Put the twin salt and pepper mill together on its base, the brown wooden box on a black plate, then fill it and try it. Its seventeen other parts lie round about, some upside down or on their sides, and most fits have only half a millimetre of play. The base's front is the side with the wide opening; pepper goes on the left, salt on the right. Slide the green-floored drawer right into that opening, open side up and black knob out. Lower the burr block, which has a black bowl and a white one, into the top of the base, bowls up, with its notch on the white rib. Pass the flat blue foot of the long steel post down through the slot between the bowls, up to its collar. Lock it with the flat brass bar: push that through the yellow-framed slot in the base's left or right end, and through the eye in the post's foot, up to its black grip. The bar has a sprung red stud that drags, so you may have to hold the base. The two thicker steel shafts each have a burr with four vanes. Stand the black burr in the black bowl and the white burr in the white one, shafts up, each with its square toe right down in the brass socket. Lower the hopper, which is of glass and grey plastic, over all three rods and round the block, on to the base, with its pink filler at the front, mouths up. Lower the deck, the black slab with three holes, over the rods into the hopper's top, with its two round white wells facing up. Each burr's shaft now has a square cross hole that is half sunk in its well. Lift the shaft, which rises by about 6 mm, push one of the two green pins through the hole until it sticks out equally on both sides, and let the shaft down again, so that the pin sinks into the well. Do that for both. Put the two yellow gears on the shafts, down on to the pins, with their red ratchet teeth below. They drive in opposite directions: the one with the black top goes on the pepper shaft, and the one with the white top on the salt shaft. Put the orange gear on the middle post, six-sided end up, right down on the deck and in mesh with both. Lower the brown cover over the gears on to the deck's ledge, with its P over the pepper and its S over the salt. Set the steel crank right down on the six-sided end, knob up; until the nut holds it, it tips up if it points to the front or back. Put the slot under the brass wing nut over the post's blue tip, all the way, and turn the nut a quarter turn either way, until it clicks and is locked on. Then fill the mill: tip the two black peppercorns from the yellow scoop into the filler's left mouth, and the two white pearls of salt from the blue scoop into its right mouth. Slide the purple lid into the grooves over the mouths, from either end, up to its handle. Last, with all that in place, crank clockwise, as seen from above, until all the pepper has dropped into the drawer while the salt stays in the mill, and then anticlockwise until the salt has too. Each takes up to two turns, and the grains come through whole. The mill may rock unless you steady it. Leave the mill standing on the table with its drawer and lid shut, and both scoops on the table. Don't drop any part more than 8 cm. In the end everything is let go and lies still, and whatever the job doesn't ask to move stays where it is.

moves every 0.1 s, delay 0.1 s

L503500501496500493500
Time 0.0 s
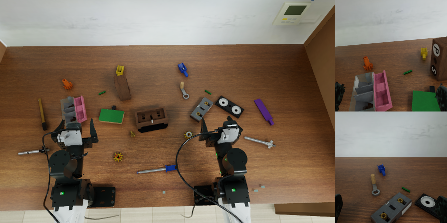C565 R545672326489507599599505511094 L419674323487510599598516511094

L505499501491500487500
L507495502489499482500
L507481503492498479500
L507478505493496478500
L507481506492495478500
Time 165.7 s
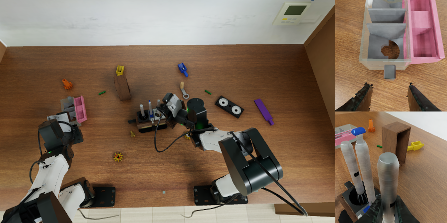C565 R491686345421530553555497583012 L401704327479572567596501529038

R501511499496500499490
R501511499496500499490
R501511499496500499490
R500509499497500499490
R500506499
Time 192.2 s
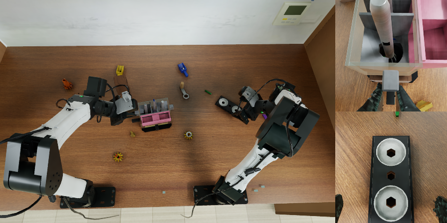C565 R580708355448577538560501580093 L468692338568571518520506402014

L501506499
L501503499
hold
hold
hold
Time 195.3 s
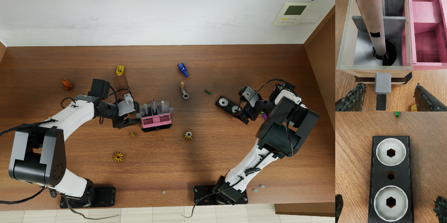C565 R580708355448577538560501580093 L469697337569571511517499402053

L496502504
L496502503
L497502503
L497502503
L497501503
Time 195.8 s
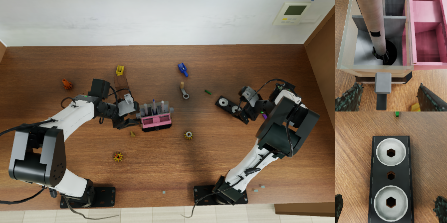C565 R580708355448577538560501580093 L469697337569572512518499402058

L498500502
L499500502
L499500502
hold
hold
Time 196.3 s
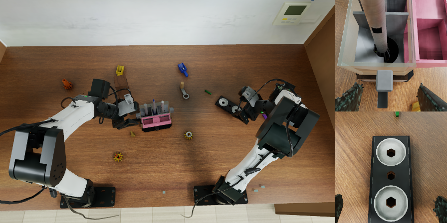C565 R580708355448577538560501580093 L468698337568573512518499402058

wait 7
R496508504500499499500 L496492502
R493517508 L491486502502500499500
R492516505 L492486504
R492516499497500502500 L491480505504500498500
R496512499 L492476503504500498500
R496511500 L491473503505500498500
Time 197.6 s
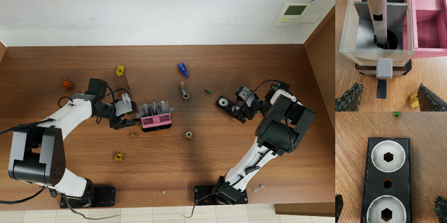C565 R578711358449577539559498581093 L465697336567574510518497402058

R495510499 L493473503505501498500
R496509499 L494475503505501498500
R496508499 L495478503505501497500
R496508498 L495479503505500497500
R496508498 L496478503505500498500
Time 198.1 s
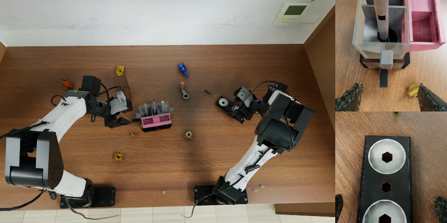C565 R577714359449576539559498581093 L462693336567574511518498402058

R497508499 L496478502504500498500
R497507499 L497480503504500498500
R497505498 L498483503504500498500
R498504498 L500485502504500498500
R498504498 L500486502504500498500
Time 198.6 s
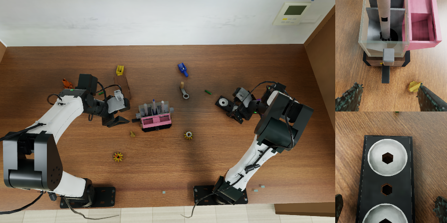C565 R577715359448576539559499581093 L461690336567574511518499402058

R498504498 L500486502503500498500
R498503498 L500487501503500498500
R499502498 L501489502503500498500
L501493502
L500497501
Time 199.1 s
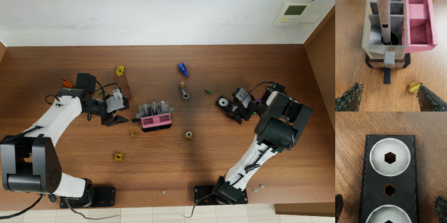C565 R576716359448576538559500581093 L461687336568572513518501402058

hold
hold
hold
hold
R501500500500500499460
R501501500500500499460
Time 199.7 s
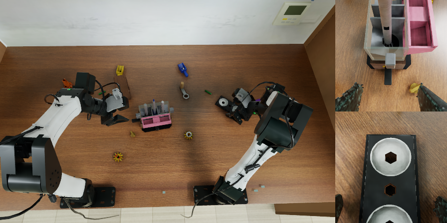C565 R576716358448577538559500580083 L461687337568572513518501402058

R501500500500500500460
R501500500500500500460
R501500500500500500460
R501500500500500500460
hold
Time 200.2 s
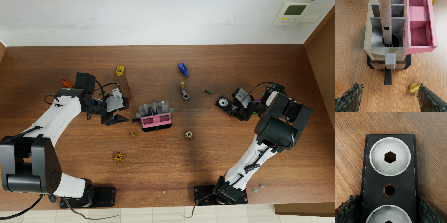C565 R576716359448577538559500580057 L461687337568572513518501402058

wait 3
R499486500 L489505509501498498500
R498473499 L477509517501496496500
R499462501 L472513522501495495500
R497449506504498497490 L473516524502496494500
R494439511508496496490 L474515524503497493500
R490435512510495495490 L473514525504497493500
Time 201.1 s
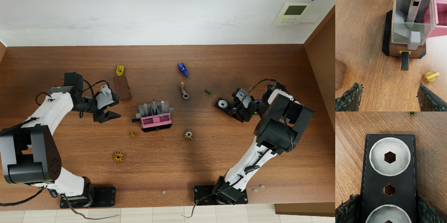C565 R574711355445577532559509580057 L450690343570569520526501403058

R493450512509496496490 L483510518503499494500
R489453510509495497490 L484510518503498494500
R484452507508494497490 L481511520503497494500
R478445505508492497490 L473514524503496493500
R486451509510494496490 L482512517502498495500
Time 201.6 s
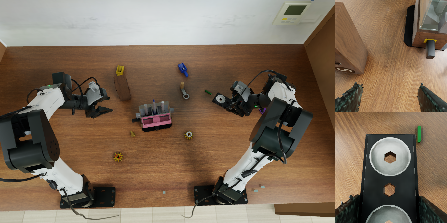C565 R568698354444578528554509584057 L439694351573563527532502405058

R484454508510493497490 L483511517502498495500
R477456504508492498490 L481512519502497494500
R469452502509490498490 L474515523502496493500
R478458505510493497490 L482514515501497494500
R477459505510493498490 L484512514501498494500
